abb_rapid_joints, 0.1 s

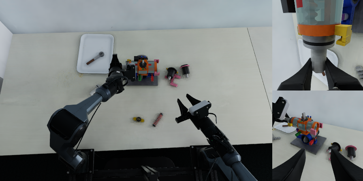R joints 17 46 -6 -33 -26 31, 232 -182 207, 87 42 -25, 43 -90 -1, 41. L joints -37 104 -65 59 29 8, 429 112 140, 70 -2 -71, -71 0 -70, 25. Camera -5 42 993, 34 -2 -94, -3 -100 1
T_ROB_R: MoveAbsJ [16.7,46.5,-6.1,-33.1,-25.8,31.4], vmax, fine, tool0;
T_ROB_R: g_MoveTo 41.4;
T_ROB_L: MoveAbsJ [-36.8,103.9,-65.3,59.1,29.5,8.1], vmax, fine, tool0;
T_ROB_L: g_MoveTo 24.6;

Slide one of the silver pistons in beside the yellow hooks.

T_ROB_R: g_MoveTo 41.8;
T_ROB_L: MoveAbsJ [-36.9,103.9,-65.3,59.3,28.8,8.0], vmax, fine, tool0;
T_ROB_L: g_MoveTo 0.0;
